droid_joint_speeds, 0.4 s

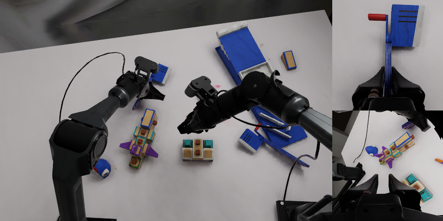R joints 26 90 -61 52 55 -35, 245 -5 193, -3 73 -68, 56 -56 -62, 20. L joints -18 128 -86 16 31 -8, 467 121 25, 43 -3 -90, -45 -87 -19, 10. Camera -4 -1 843, 42 6 -91, -8 -99 -10

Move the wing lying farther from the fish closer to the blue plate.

[-0.09, -0.11, 0.06, -0.11, 0.00, 0.01, 0.80, 0.00, -0.07, -0.03, -0.04, 0.10, 0.05, 1.00]
